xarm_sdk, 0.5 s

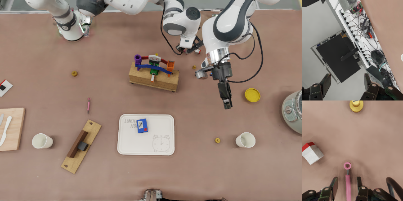R 144 204 21, -14 3 -99, 55 -83 -10, 34. L 622 314 326, 94 19 -29, -35 45 -82, 60. Camera 852 20 1050, -33 -2 -94, -1 100 -2
right.set_servo_cartesian([143.8, 204.2, 20.6, -174.0, 5.5, 34.0])
right.set_gripper_position(346)
left.set_servo_cartesian([622.3, 314.0, 326.4, -109.6, 28.9, -88.4])
left.set_gripper_position(606)

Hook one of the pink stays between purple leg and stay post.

right.set_servo_cartesian([143.6, 204.0, 15.3, -173.7, 5.9, 34.0])
right.set_gripper_position(313)
left.set_servo_cartesian([622.2, 314.1, 326.6, -109.6, 28.9, -88.4])
left.set_gripper_position(605)
